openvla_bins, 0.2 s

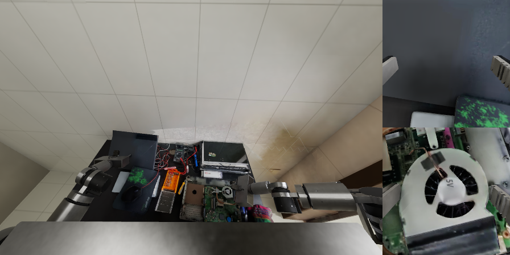R 228 386 729, -50 47 72, 37 -64 68, 71. L -431 182 777, -2 -4 100, 100 0 2, 78. Base. Camera 841, 1 -72 -70

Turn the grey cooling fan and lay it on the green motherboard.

129 131 137 131 128 127 99 128 128 128 128 128 128 253 128 128 128
